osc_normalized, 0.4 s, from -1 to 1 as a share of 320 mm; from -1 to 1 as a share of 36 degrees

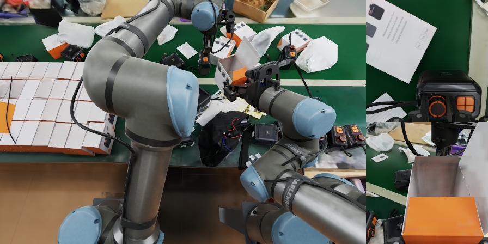R 461 -152 225, 75 34 -57, 42 -91 1, 61. L 718 -74 105, -1 0 -100, -100 -3 1, 25. Camera 76 8 752, 40 2 -92, 2 -100 -2

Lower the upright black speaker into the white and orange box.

[0.000, 0.000, 0.000, 0.000, 0.000, 0.000, 0.54, 0.001, 0.000, 0.057, 0.000, 0.000, 0.000, 1.00]
